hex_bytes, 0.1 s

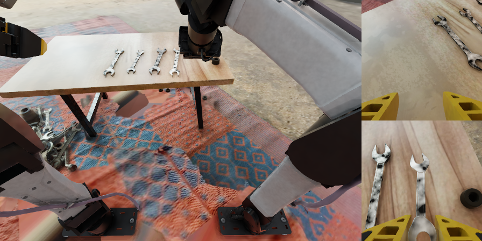R 51 214 451, 5 68 73, 100 2 -8, 20. L -344 161 384, 29 58 76, 91 8 -41, 41. Camera 554, 1 75 66, 100 -1 0

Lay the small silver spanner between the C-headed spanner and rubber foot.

7DE7FC8317F98167FBFFF8008008008008008008D8
